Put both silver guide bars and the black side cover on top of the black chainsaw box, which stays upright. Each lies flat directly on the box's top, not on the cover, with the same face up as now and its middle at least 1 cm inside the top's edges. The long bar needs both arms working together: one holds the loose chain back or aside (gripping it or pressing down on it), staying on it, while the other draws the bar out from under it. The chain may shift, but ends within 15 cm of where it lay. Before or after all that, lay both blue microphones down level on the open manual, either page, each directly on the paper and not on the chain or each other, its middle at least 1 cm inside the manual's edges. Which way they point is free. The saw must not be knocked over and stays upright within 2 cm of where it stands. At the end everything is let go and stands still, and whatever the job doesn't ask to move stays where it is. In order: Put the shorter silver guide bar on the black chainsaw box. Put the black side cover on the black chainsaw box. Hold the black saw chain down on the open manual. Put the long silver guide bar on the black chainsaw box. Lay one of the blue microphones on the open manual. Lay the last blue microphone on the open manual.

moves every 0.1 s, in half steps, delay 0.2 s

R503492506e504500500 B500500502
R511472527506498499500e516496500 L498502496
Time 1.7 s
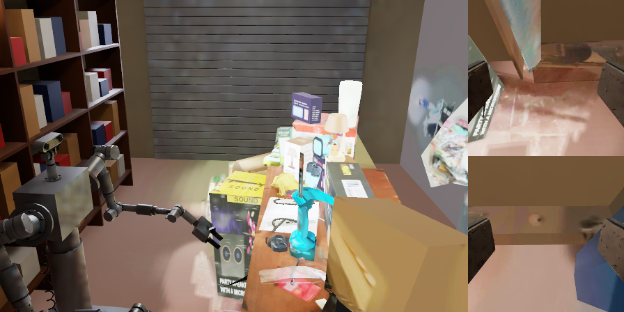C520 R474797529575566493492498400078e327761536 L481806735575566490488499401078e334763758 E500508

R524438554512494499500e532492497 L498502496
R531404579516490498500e550488495
R529374602518486498500e562482493
R519350621520482498500e572476494 L498502496
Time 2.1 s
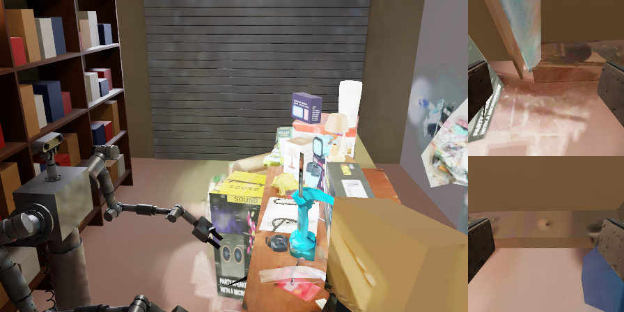C520 R477787537576565499495504400078e332760535 L481806735575566490488499401078e334763758 E500508

R504336632520478500500e580470494
R483328641516474502500e586462495
R457326641512472503500e588454497
R432332636508470503500e586450497
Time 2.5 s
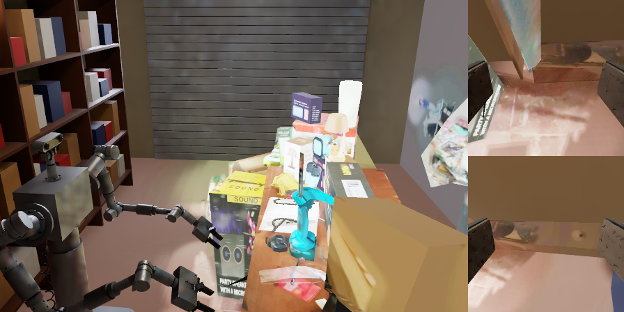C520 R479755563575564519510517402078e347754534 L481805735575566490488499401078e334763758 E500508

R410348620502470504500e582444499
R394368604496470504500e578440500
R388390582490472503500e573438502
R388410562486476503500e565438503
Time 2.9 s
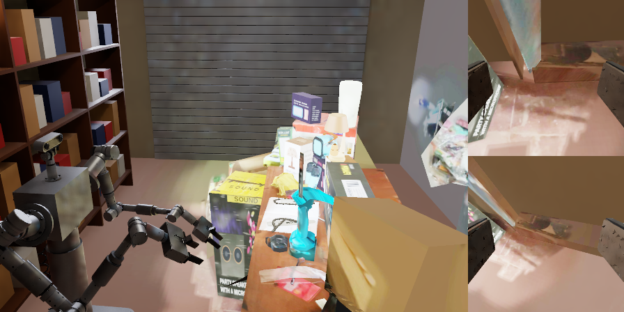C520 R463721590567565537530522407078e364744533 L481805735575565490488499401078e334763758 E500508

R394432541484480504500e557440504
R408450524484484502500e547448503
R425464514486488499500e535458504
R446476506488492499500e524468503
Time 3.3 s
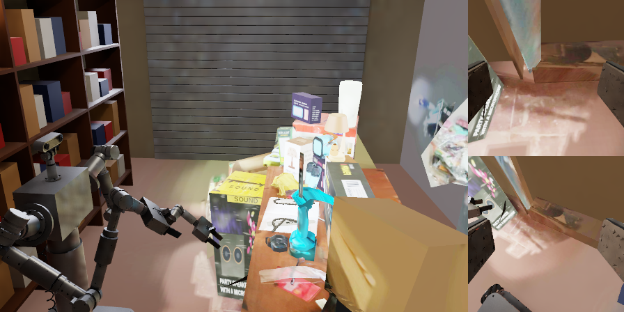C520 R440703601559570541545513412078e378731533 L481805735575565490488499401078e334763758 E500508

R470488501494496501500e514480503
R490496501e504494502
hold
hold
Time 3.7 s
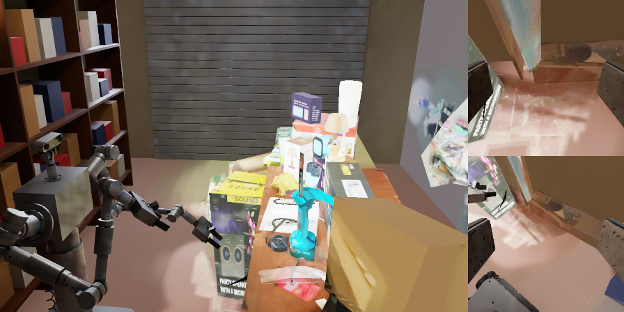C520 R430698602557572539550507414078e383725534 L481805735575565490488499401078e334763758 E500508

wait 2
L504492496498500500500e506500501
L516472478492500501500e523498508
L529444453484502502500e544494513
L540412425480504500500e566488519
L540386403474506503500e585482525
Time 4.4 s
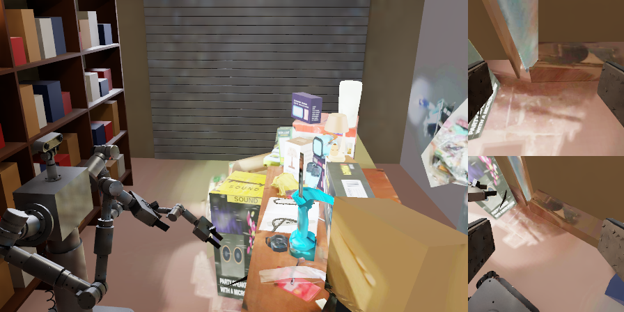C520 R430699602557572539550507414078e383725534 L482803732574566487489494401078e337763759 E500508

L532368386473510507500e603472527
L519352373473512511500e615460526
L496344366475516515500e623448525
L470344368480520518500e627434525
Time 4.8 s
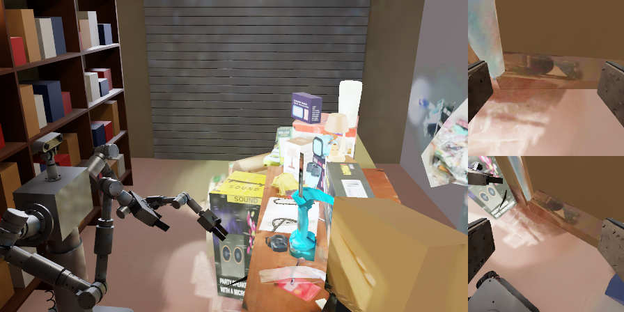C520 R430699602557572539550507414078e383725534 L489779711570565471485474405078e355758764 E500508

L443352379488520521500e625420525
L419362398498520522500e621406524
L400380426506520523500e613396520
L389400455515516525500e601388520
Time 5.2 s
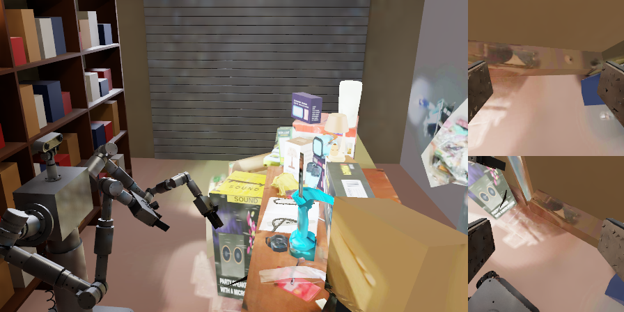C520 R430699602557572539550507414078e383725534 L480748684554570454479459411078e381743769 E500508

L388420488524510522500e590382517
L391434515532506517500e574382514
L402446540534502515500e560384514
L415454557535498510500e546392515
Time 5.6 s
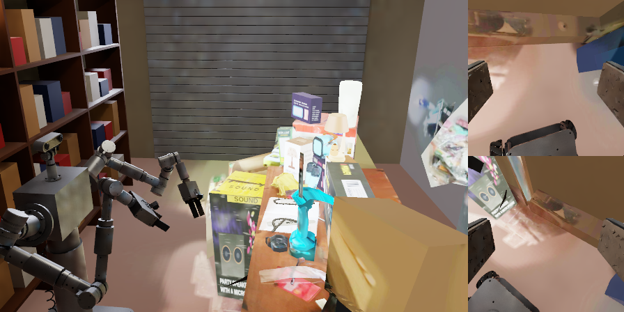C520 R430699602557572539550507414078e383725534 L456729676536584460478466409078e401720773 E500508

L428460566535496506500e533402513
L443466566531494505500e523416512
L458472561526494501500e515432510
L471478547520496500500e509450509
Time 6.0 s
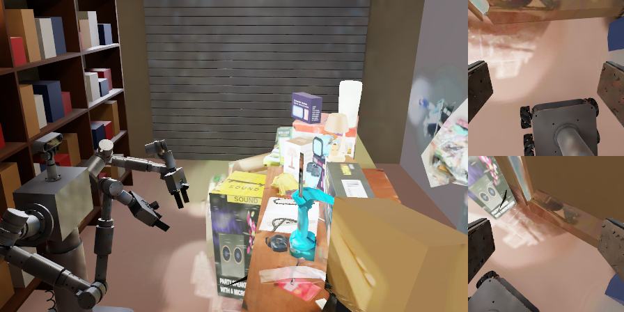C520 R430699602557572539550507414078e383725534 L438720688529594483482488402078e410700776 E500508

L485486528512496501500e505472506
L495494511e500490502
hold
hold
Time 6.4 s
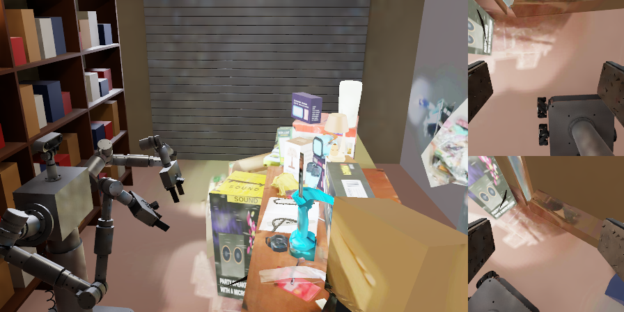C520 R430699602557572539550507414078e383725534 L433716696528596495485500401078e412690777 E500508

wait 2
R500454500 L500454500
R500410500 L500408500
R500386502 L502386498
R500392500505498493500 L500388498
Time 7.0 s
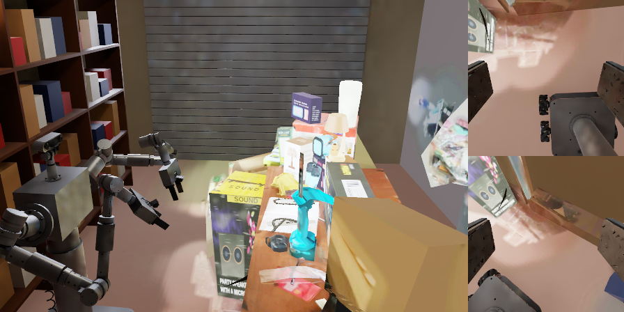C520 R430693602556573538550507414078e385720536 L432711697527596497485501401078e413686775 E500508

R500430502500500498500e500452540 L500432500
R500438498504500498500e498454518 L500432500
R496452504500500502500 L500452500
R500474500494502505500 L500476496
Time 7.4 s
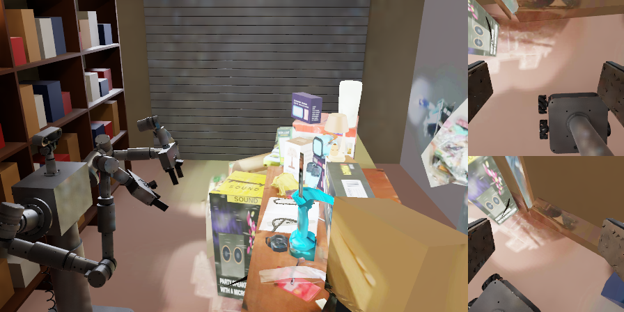C520 R430675602558571540550507414078e390706542 L432692697528596496485500401078e415673772 E500508

R500452500502498500500e500456504 L500452500
R500450500498500500500e497456512 L500452500
R500436500504498498500 L500432498
R498448504496500502500 L500452502
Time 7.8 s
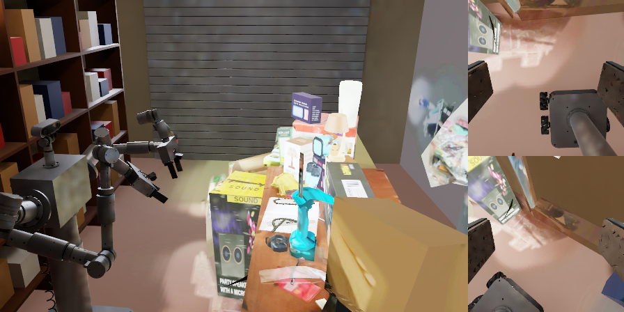C520 R430666602557572540550508414078e390697542 L432683697528596496485500401078e415664772 E500508

R502436498504500498500e504438478 L500432500
R500450500500500500500 L498452500
R502472498492504505500 L500476498
R500450500498500500500e499454512 L500452502
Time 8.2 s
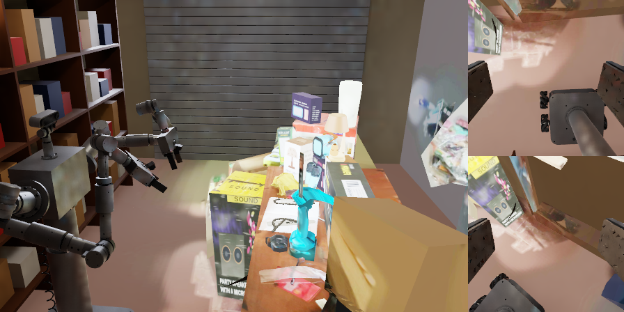C520 R430655602558570541551509414078e390687542 L432672697528596496485500401078e415653772 E500508

R500448502498500500500e496456521 L500452502
R500436500504500498500 L500432498
R498448502496500502500 L498452500
R500438498504498498500e502440482 L500430498
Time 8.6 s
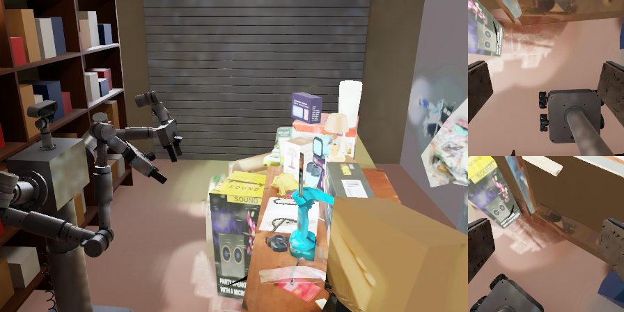C520 R430646602558571540550508414078e390677543 L432663697528596496485500401078e415644772 E500508

R500450500500500500500 L500452500
R500474500492504505500 L502478498
R498450500500500500500e499452508 L500452502
R500448500498500502500e498454518 L498452502
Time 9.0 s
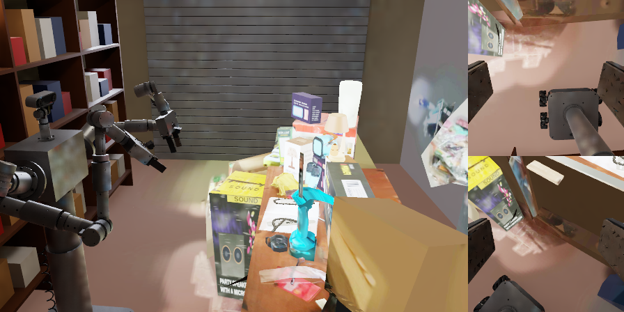C520 R430636602558571540550508414078e391667541 L432652697528596496486500401078e415633772 E500508

R502438500504498498500 L500430498
R498448504496500502500 L500452500
R500436498504500498500e504438476 L500432498
R500450500500500500500 L498452502
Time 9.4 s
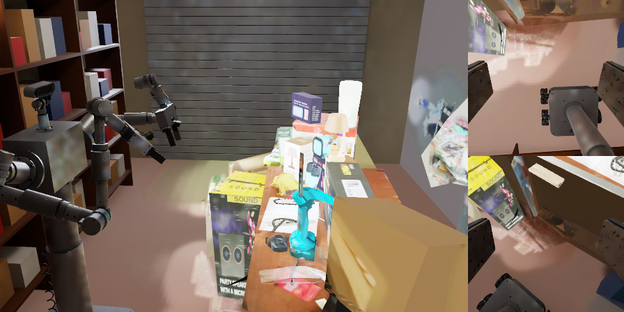C520 R430626603558571541551508414078e390658544 L432643697528596496486500401078e415624772 E500508

R502472500492502505500 L502476500
R498450500500500500500e499454512 L500452500
R498450500498502500500e496456521 L500452500
R500436498504498498500 L500432498
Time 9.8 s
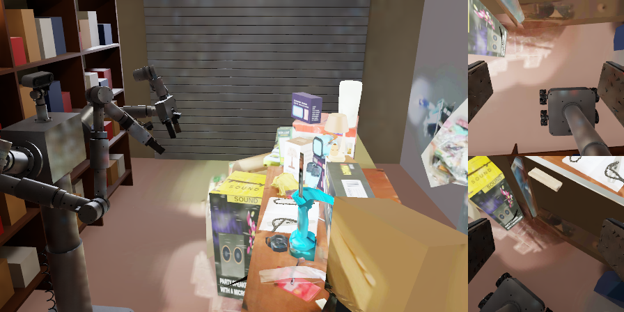C520 R430617603557572540550508414078e390647541 L432634697528596496486500401078e415614772 E500508

R500448504496500502500 L498452500
R500476502494502505500e500468498 L500476498
R498492502494502505500
R500496500e502504496
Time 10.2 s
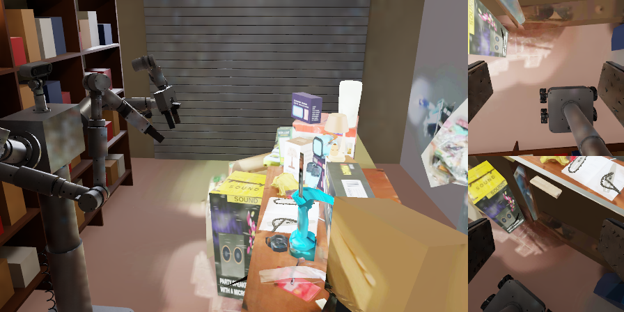C520 R430607602558571540550507414078e390639544 L432623697528596496486500401078e415605772 E500508

Re502510496
Re502512496
R494512501498498500500e497506488
R480552498490494503500e490518459
R457606490479490510500e478532424
